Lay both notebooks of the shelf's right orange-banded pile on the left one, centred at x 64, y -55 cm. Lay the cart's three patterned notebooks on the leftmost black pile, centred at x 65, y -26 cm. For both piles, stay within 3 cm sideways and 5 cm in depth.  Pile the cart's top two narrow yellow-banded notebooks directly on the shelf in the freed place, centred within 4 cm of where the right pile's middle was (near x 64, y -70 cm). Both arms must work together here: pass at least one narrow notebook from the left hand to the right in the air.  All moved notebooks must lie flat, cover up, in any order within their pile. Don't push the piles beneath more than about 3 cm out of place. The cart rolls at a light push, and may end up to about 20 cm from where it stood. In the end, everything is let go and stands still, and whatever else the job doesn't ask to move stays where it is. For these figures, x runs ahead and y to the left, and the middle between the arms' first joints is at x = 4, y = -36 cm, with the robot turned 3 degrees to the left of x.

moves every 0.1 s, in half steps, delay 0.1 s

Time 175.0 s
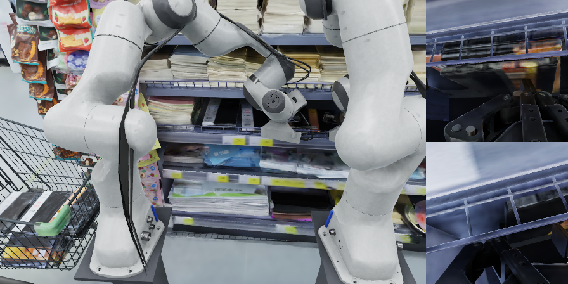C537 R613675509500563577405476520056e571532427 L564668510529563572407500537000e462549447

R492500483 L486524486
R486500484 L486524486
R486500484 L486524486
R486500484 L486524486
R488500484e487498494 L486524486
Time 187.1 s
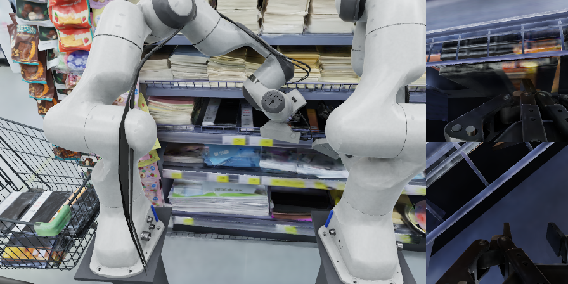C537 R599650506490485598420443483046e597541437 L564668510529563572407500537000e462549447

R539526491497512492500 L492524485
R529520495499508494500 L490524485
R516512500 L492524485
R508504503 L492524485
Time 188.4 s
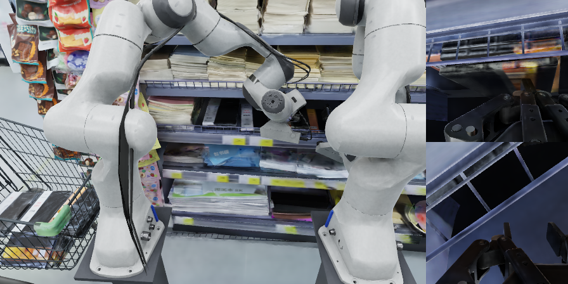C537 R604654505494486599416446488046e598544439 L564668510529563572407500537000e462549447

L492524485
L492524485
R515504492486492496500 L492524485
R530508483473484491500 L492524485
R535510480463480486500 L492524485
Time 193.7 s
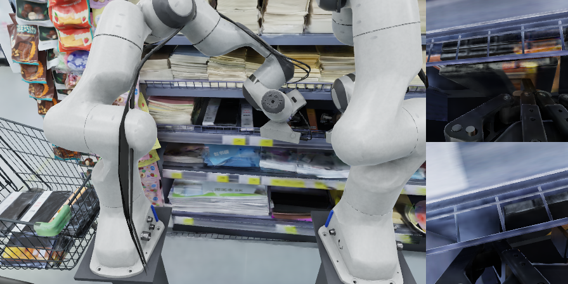C537 R610675508502563578404479519055e578529426 L564668510529563572407500537000e462549447

R482462482513482491500 L492524485
R482458480515482492500e494474465 L492524485
R481452478515482494500e495470461 L492524485
R479448477515482494500 L492524485
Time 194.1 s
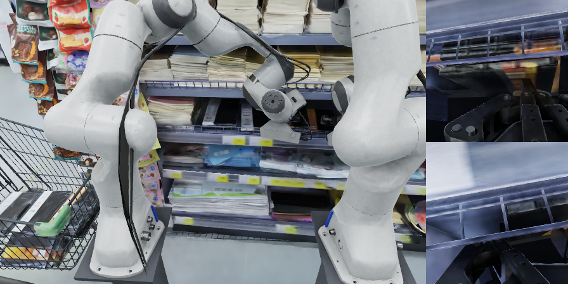C537 R610674507501561579403483515055e576529425 L564668510529563572407500537000e462549447

R479446477515480496500 L492524485
R481444478515480496500 L492524485
R484442478515482496500 L492524485
R485442476514486498500e516462450 L492524485
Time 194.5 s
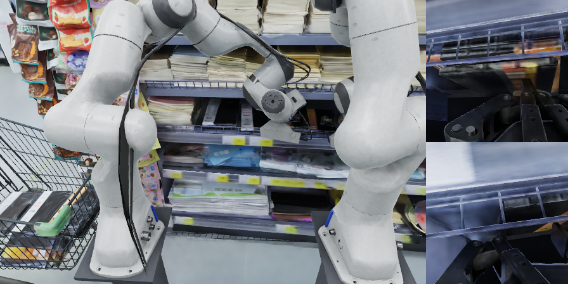C537 R609672504498559581402485509055e574527423 L564668510529563572407500537000e462549447

R481444476512488497500e510462447 L492524485
R477448475512490499500 L492524485
R473452475510490499500 L492524485
R475454475510494499500 L492524485
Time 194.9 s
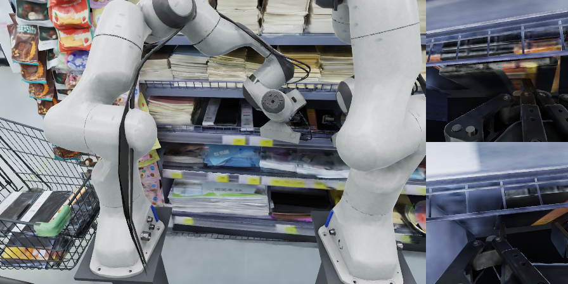C537 R609668502498558582401487507055e574525420 L564668510529563572407500537000e462549447

R481454474510498499500 L492524485
R484458478510500499500e510468451 L492524485
R486458478508502499500e506470450 L492524485
R484460478506504499500 L492524485
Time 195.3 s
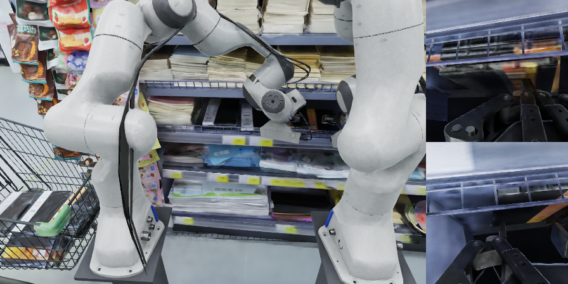C537 R607666500498557582401487507055e574523417 L564668510529563572407500537000e462549447

R482466480506502499500 L492524485
R486470484506500501500 L492524485
R491472487506500501500e516480468 L492524485
R495474489506500499500e517482472 L492524485
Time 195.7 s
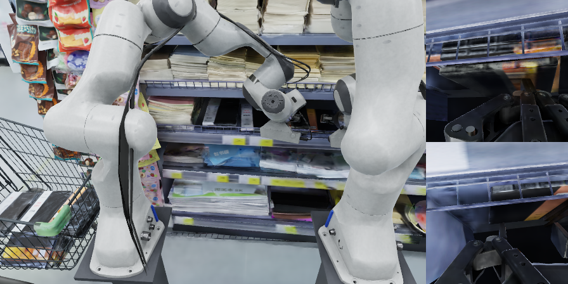C537 R606665498500557582401487508055e572522414 L564668510529563572407500537000e462549447

R495476491506498499500 L492524485
R491478491506498501500 L492524485
R493480493506498501500 L492524485
R494480497506498501500 L492524485
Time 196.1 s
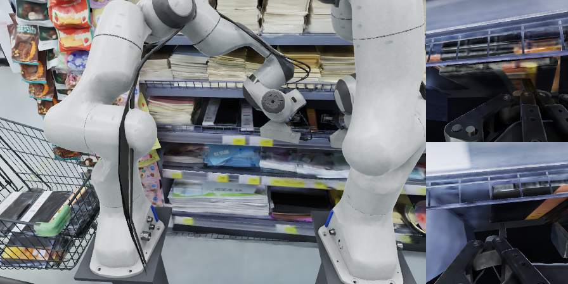C537 R606664497500557582401488508055e572521413 L564668510529563572407500537000e462549447

R496484502 L492524485
R496488504 L492524485
R498496504 L492524485
L492524485
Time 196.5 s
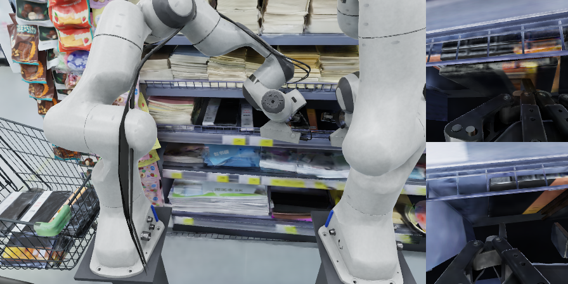C537 R605661497500555584401487508055e574519410 L564668510529563572407500537000e462549447

R502504502 L492524485
R502506500 L492524485
R502506500 L492524485
R502506500 L492524485
R502506500 L492524485
R502506500 L492524485
R502506500 L492524485
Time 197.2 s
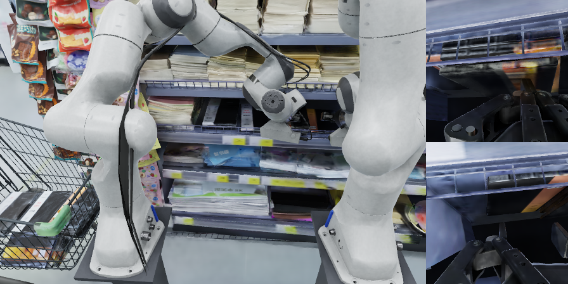C537 R605661497499554584401487507055e575519410 L564668510529563572407500537000e462549447

R502504502 L492524485
L492524485
L492524485
L492524485
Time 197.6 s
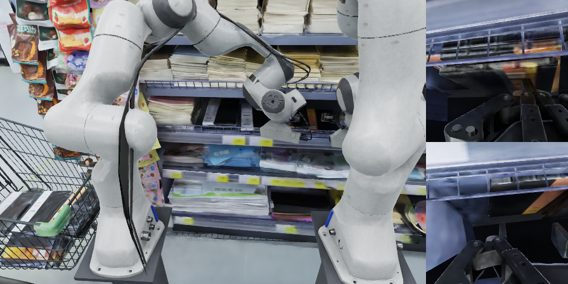C537 R606662497500554584401488507055e574519411 L564668510529563572407500537000e462549447

R498500504 L492524485
R498500504 L492524485
R498500504 L492524485
L492524485
L492524485
L492524485
L492524485
